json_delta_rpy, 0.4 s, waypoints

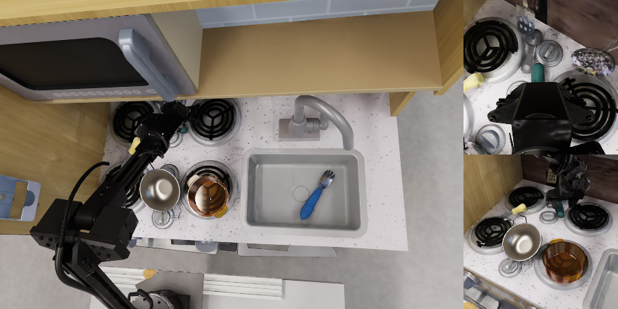R 407 15 112, 36 29 -89, 56 -83 -4, 36. Camera 151 -249 767, 25 19 -95, 6 -98 -18

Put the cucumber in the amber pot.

{"arm": {"position": {"x": 15.4, "y": 19.1, "z": -23.6}, "rotation": {"roll": 0.0, "pitch": 0.0, "yaw": 1.0}, "grip": 0.65}}
